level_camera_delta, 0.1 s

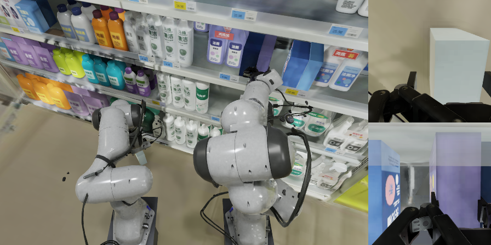R 316 712 821, 32 28 91, -94 0 33, 48. L -361 1461 850, 0 100 0, -87 0 -49, 89. Camera 1559, -3 80 60, 100 3 0

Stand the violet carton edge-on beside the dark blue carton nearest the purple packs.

R502500500500500500467 L500500500500500500496
